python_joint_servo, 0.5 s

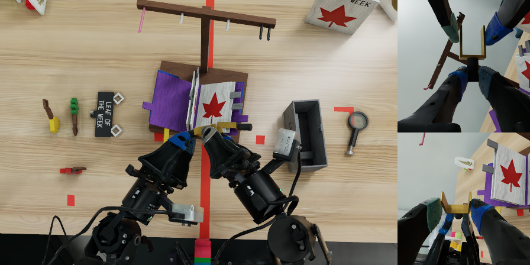R joints -25 12 -17 115 68 -1 -18, 265 -10 223, 79 58 -20, 7 -41 -91, 28. L joints 20 -16 22 88 54 31 -29, 259 27 206, 80 -57 21, -6 -42 -90, 12. Camera 132 7 822, 22 0 -98, 1 -100 0
right.servo_j([-0.445, 0.208, -0.302, 2.011, 1.191, -0.012, -0.318])
right.gripper.move(0.028)
left.servo_j([0.344, -0.281, 0.384, 1.528, 0.942, 0.542, -0.506])
left.gripper.move(0.012)

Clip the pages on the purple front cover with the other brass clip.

right.servo_j([-0.497, 0.232, -0.280, 2.053, 1.203, 0.003, -0.318])
right.gripper.move(0.039)
left.gripper.move(0.000)
